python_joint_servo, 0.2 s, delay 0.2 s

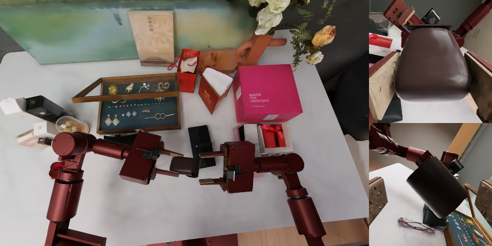R joints 118 -90 -100 -59 101 86 -123, 350 -8 197, -7 99 11, 88 1 47, 73. L joints 56 98 -83 -68 -87 93 60, 361 71 191, -22 -97 -3, -93 20 30, 49. Camera 322 46 683, 33 0 -95, 0 -100 0
right.servo_j([2.055, -1.576, -1.749, -1.022, 1.762, 1.499, -2.142])
right.gripper.move(0.073)
left.servo_j([0.972, 1.707, -1.450, -1.188, -1.513, 1.629, 1.039])
left.gripper.move(0.049)

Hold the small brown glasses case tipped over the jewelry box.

right.servo_j([1.913, -1.626, -1.692, -1.071, 1.765, 1.386, -1.850])
right.gripper.move(0.064)
left.servo_j([1.029, 1.703, -1.436, -1.320, -1.445, 1.573, 1.220])
left.gripper.move(0.036)
